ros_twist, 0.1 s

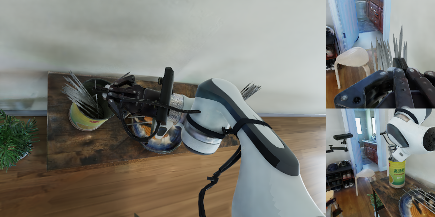R 610 93 289, 30 92 -25, 95 -32 -3, 3. Camera 447 197 769, 20 -51 -84, -12 -86 49

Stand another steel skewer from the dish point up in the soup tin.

twist: {linear: {x: 0.005, y: 0.003, z: -0.001}, angular: {x: 0.00, y: 0.00, z: 0.00}}
gripper: {position: 0.000}
